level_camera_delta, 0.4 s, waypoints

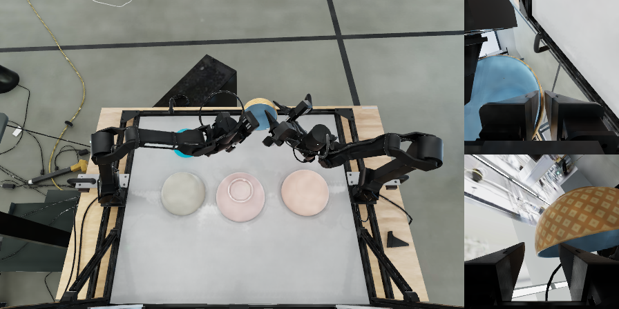R 114 747 514, -62 -12 77, -60 71 -37, 37. L 54 837 497, 67 43 60, -49 87 -7, 6. Camera 1016, -2 91 42, 100 2 0

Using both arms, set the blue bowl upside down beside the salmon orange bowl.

R515498472500500500501 L500500500500500500494
